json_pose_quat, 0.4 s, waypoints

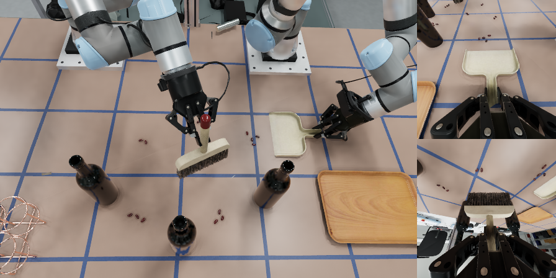R 547 59 226, 63 33 -70, -46 89 0, 20. L 398 458 20, 1 -57 -82, -100 0 -1, 27. Camera 872 47 801, -49 4 -87, 1 100 4
{"right": {"position": [0.547, 0.059, 0.226], "rotation": [0.375, -0.220, 0.896, 0.090], "gripper": 0.020}, "left": {"position": [0.398, 0.458, 0.020], "rotation": [0.208, 0.674, -0.676, 0.213], "gripper": 0.027}}

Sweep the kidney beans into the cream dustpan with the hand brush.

{"right": {"position": [0.575, 0.073, 0.208], "rotation": [0.372, -0.218, 0.897, 0.095], "gripper": 0.000}, "left": {"rotation": [0.208, 0.674, -0.676, 0.212], "gripper": 0.000}}
